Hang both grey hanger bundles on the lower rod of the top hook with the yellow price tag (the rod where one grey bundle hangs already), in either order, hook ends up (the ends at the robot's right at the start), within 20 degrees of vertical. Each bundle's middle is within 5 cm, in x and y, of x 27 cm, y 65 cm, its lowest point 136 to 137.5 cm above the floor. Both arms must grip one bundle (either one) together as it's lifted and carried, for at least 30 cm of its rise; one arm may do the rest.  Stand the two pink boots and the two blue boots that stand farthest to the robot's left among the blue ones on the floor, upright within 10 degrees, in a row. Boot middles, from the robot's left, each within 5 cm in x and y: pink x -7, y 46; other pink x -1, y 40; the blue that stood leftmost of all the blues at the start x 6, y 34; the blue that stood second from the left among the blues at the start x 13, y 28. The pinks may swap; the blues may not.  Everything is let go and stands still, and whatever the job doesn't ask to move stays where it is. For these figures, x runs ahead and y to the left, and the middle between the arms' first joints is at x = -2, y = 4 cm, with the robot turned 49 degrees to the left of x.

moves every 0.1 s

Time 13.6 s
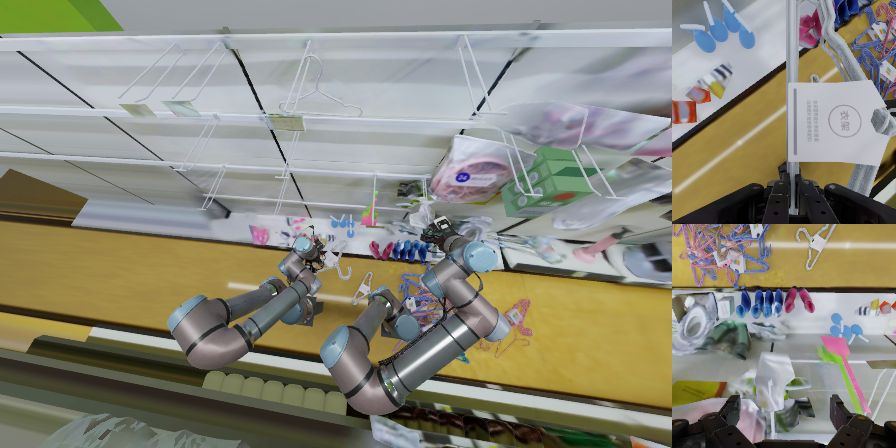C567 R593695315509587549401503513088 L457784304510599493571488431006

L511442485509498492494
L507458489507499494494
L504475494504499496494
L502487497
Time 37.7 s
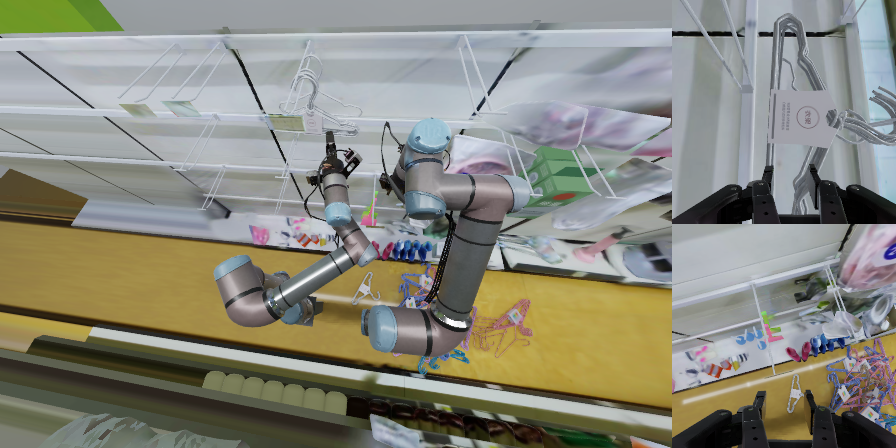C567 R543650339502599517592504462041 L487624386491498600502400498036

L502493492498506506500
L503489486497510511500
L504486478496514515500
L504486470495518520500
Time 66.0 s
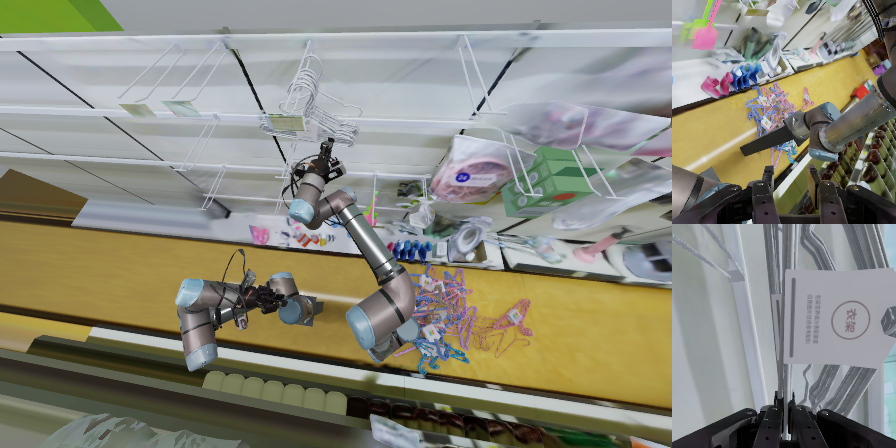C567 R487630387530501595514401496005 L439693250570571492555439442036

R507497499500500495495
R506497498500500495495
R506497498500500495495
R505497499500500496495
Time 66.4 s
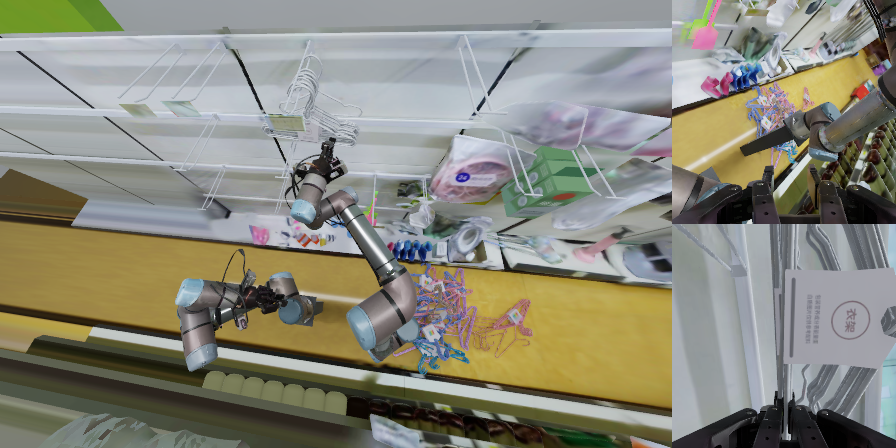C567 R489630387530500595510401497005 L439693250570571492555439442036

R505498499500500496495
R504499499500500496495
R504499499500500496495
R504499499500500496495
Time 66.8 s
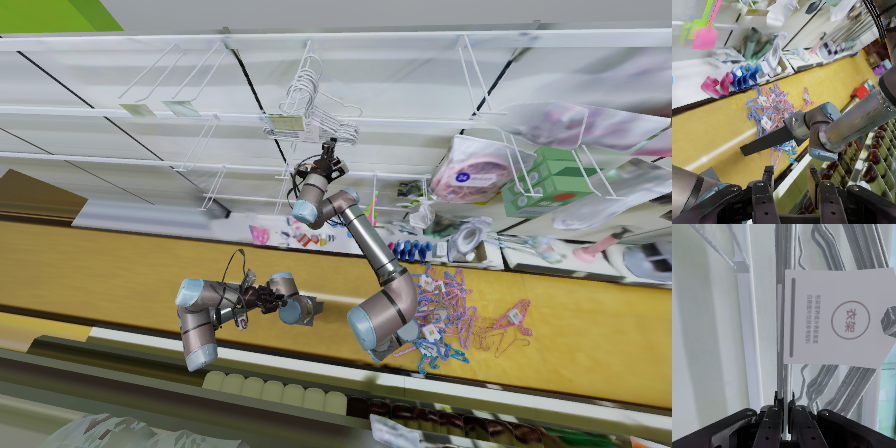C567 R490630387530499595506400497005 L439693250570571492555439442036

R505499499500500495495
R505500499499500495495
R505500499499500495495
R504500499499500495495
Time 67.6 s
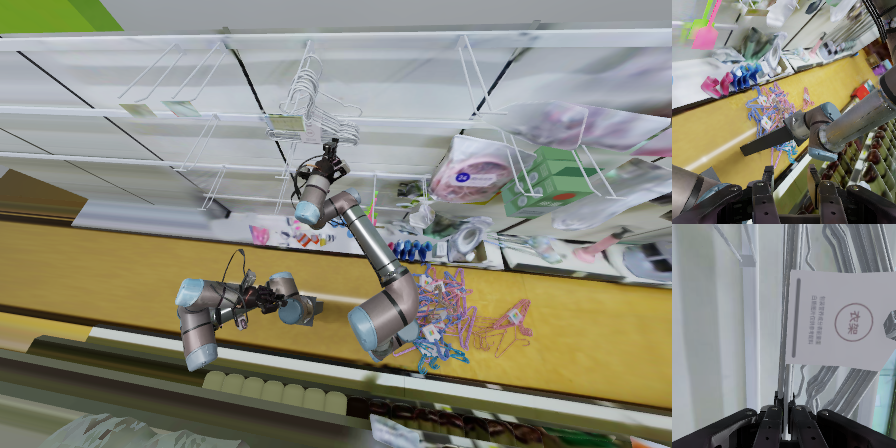C567 R491630387530498595500400498005 L439693250570571492555439442036

hold
hold
hold
R500499500500500500521
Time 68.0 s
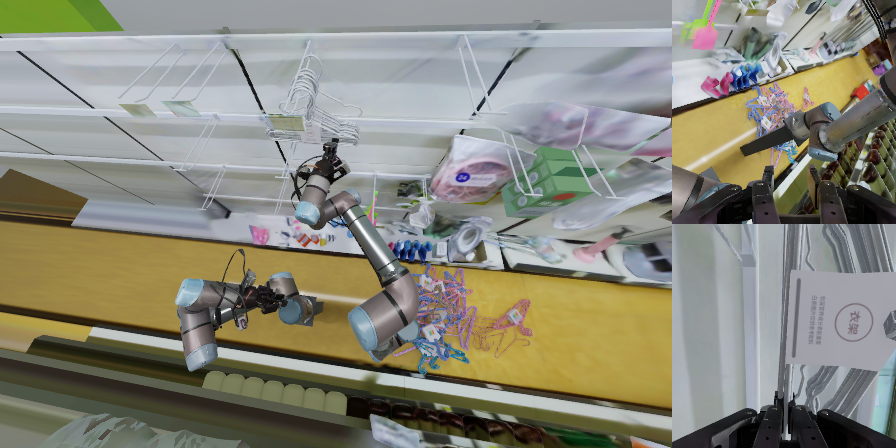C567 R491630387530497595500400497005 L439693250570571492555439442036

R500499499500500500521
R500499500500500500521
R500499500500500500521
R499500494500500500516
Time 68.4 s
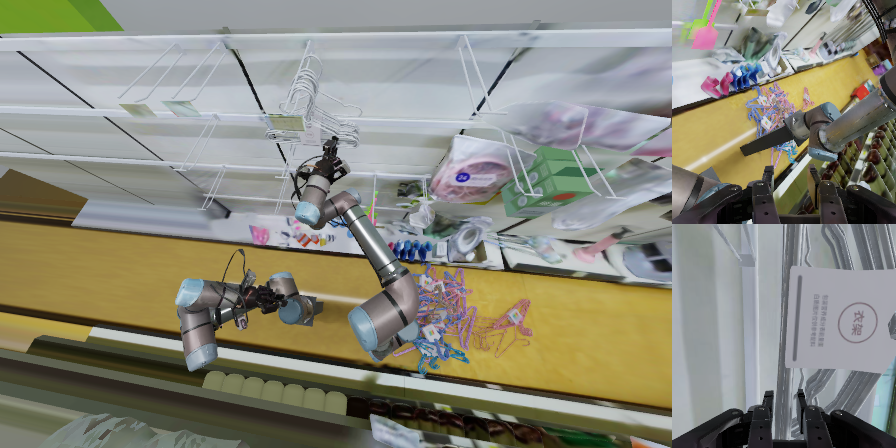C567 R491630387530497595500400497026 L439693250570571492555439442036

R498500488
R498501482
R497502479
R497502478
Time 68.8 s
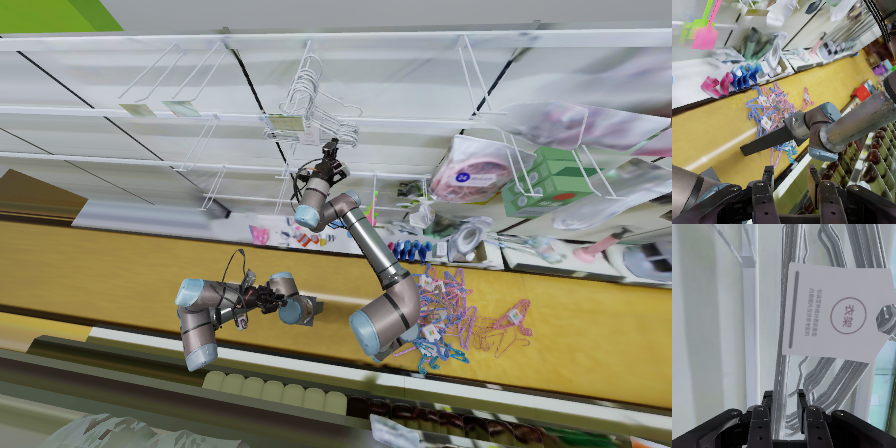C567 R491629384530497595500400497027 L439693250570571492555439442036

R497502479
R498502484
R496490474499500500511
R495478464499500500511
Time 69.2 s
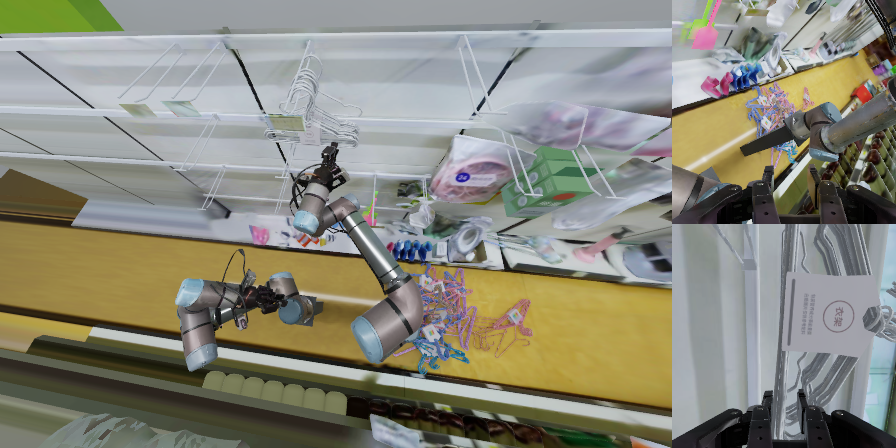C567 R491629379530497595500400497027 L439693250570571492555439442036

R495479468499500500511
R496483475500500500511
R498490485500500500505
R499495492
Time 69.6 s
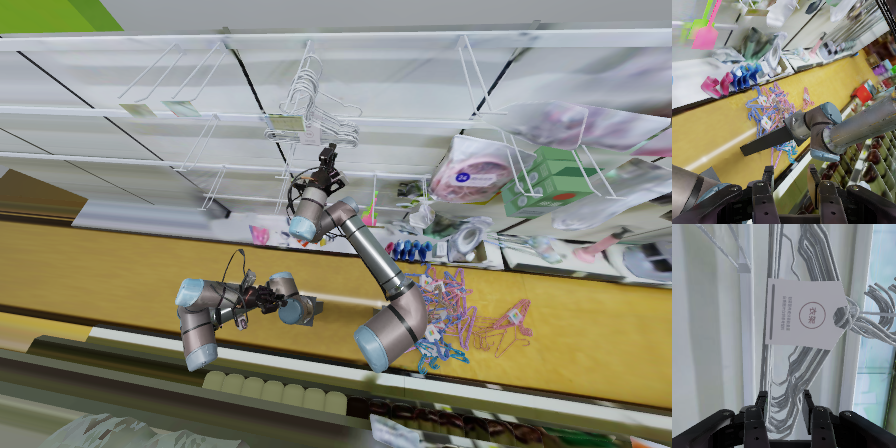C567 R490624372530498595500400498037 L439693250570571492555439442036

R499497496
R500499498
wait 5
R499505500
R496516496497499499500
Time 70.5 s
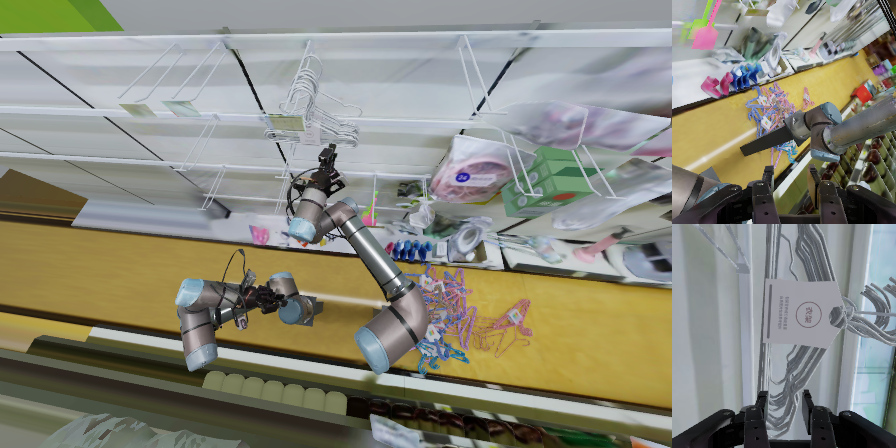C567 R490624371530498595500400498037 L439693250570571492555439442036

R492532489493499498500
R489553480489498496500
R486575470485498495500
R486597458481497493500
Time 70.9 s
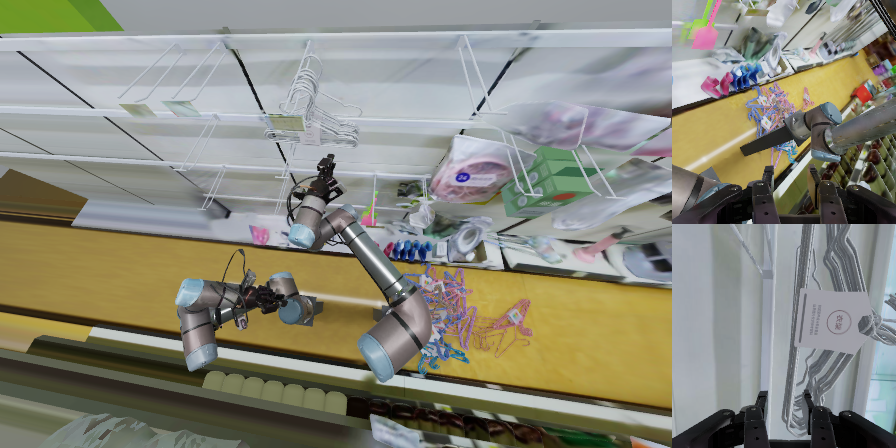C567 R487635367529505596497400506037 L439693250570571492555439442036

R489616445478497491500
R493594454483498493500
R498606444481498491500
R506616433480498489500
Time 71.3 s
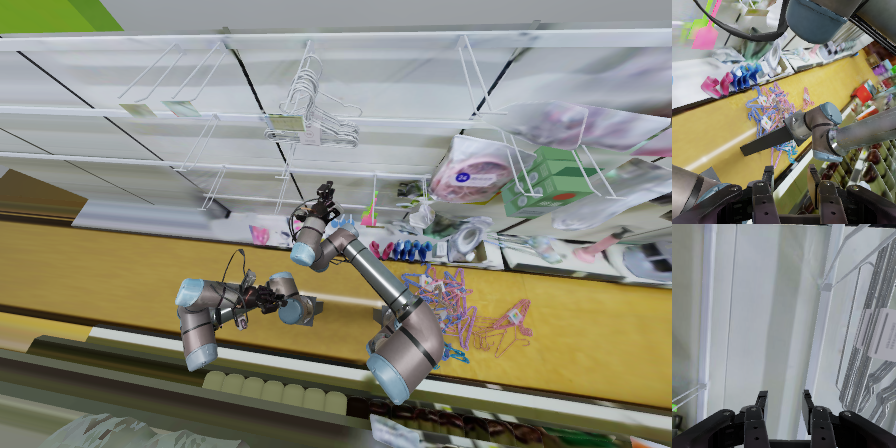C567 R485660355528518594490403522037 L439693250570571492555439442036

R506594445484499491500
R514608432482499489500
R523618422481499487500
R521595435485499489500
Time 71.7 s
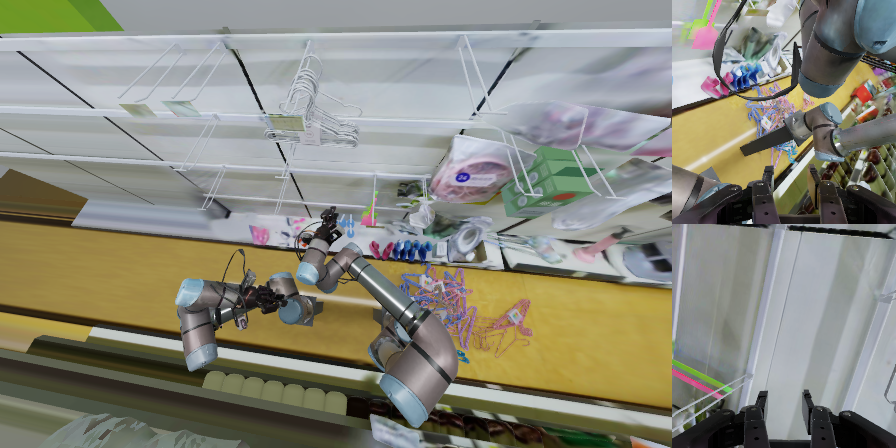C567 R488686339529530591481409536037 L439693250570571492555439442036

R531605425484499487500
R540610418484499486500
R534587434488499489500
R542592428487499487500
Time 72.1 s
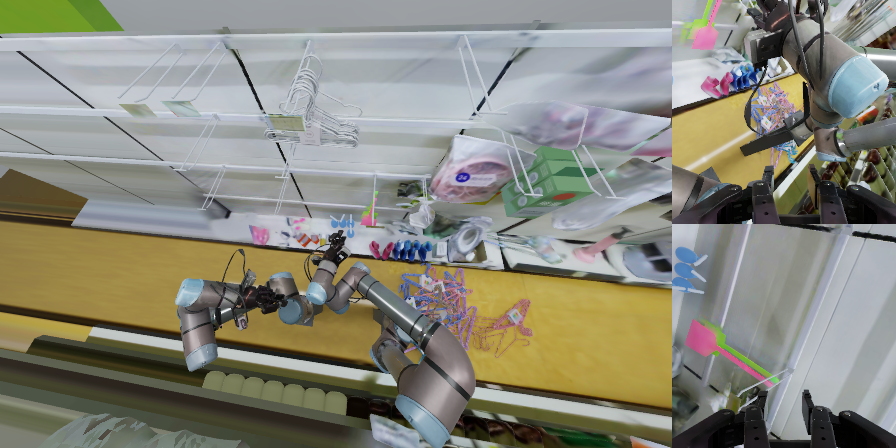C567 R496711321532538587471416547037 L439693250570571492555439442036

R548591426488499486500
R553592424488499485500
R543571441491499488500
R543563446492500489500
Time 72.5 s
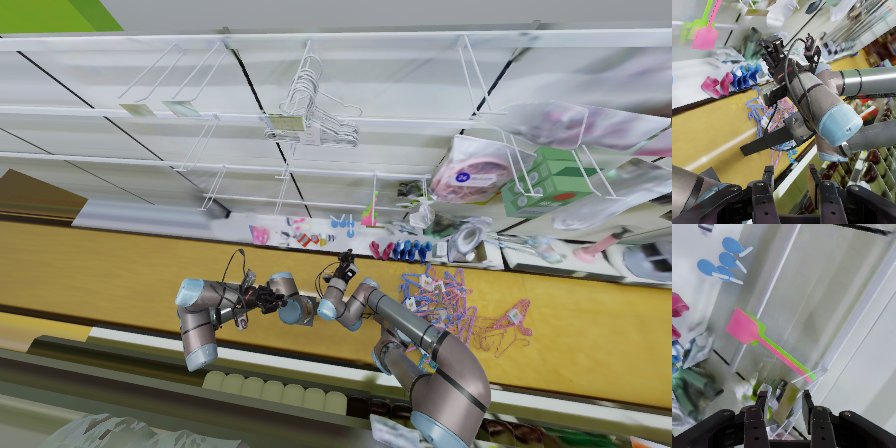C567 R507731305535542584462425554037 L439693250570571492555439442036

R537552455493500491500
R531540465495500493500
R521528476496500495500
R513517485498500497500
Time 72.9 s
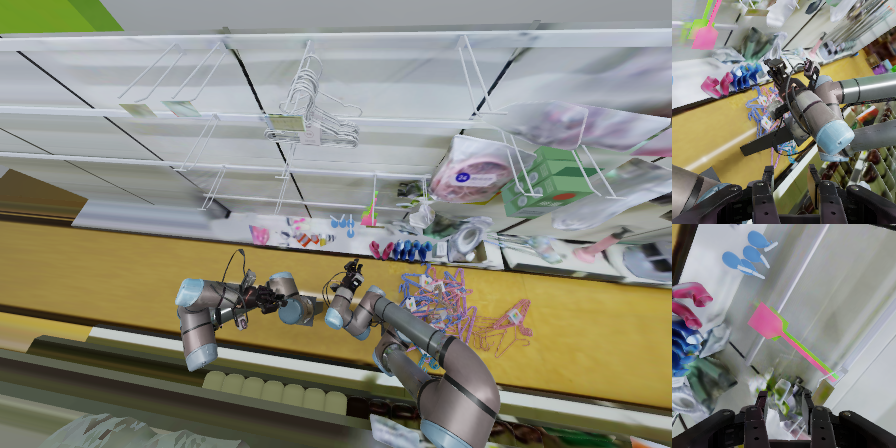C567 R514741296538544582457430557037 L439693250570571492555439442036

R507509492
R503504496
R502502498
hold
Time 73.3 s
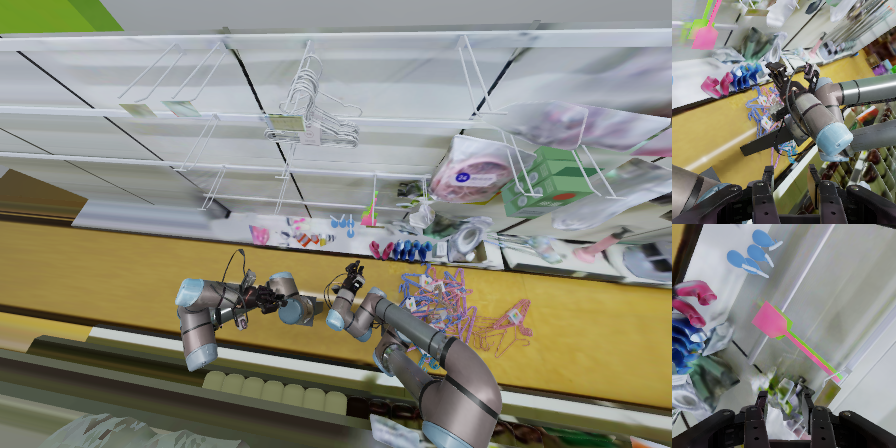C567 R516743294538544581457431558037 L439693250570571492555439442036

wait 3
R500502502
R502508506497501500500
R505519512494503500500
R510533519490506500500
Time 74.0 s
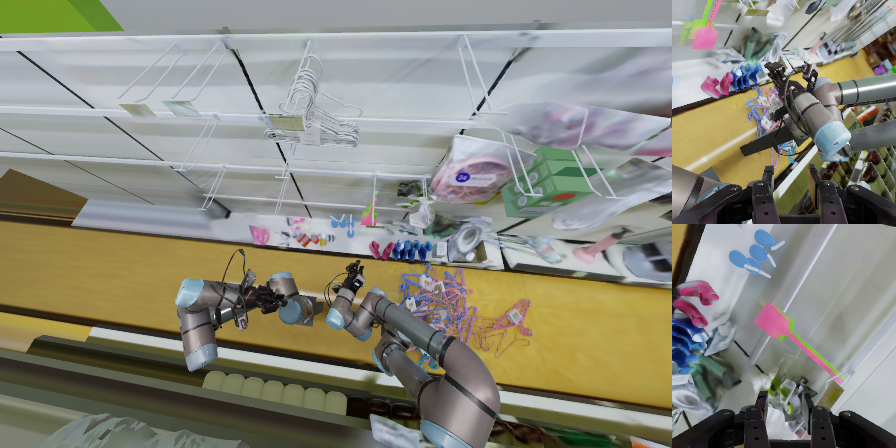C567 R516745295539545580457432560037 L439693250570571492555439442036

R515548526486509500500
R521562532482511501500
R529576537478514502500
R537589539474516504500
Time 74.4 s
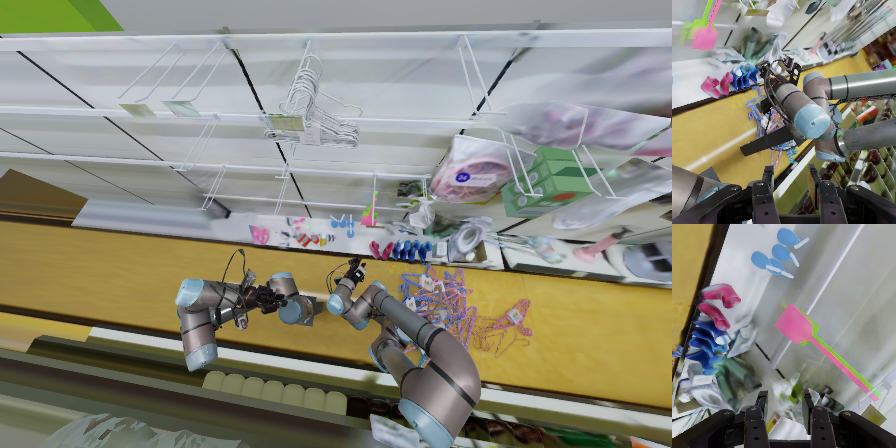C567 R520756301545554571462440570037 L439693250570571492555439442036

R546601539471519507500
R554611536469521510500
R544587527476517509500
R549593522475519512500
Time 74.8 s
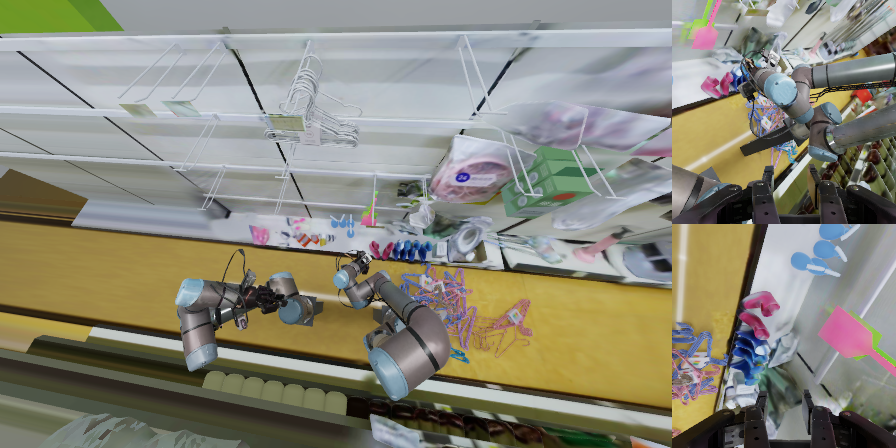C567 R532783311551573546479459589037 L439693250570571492555439442036

R553599516474521516500
R561611511472525521500
R549589507478520518500
R551594501478523522500
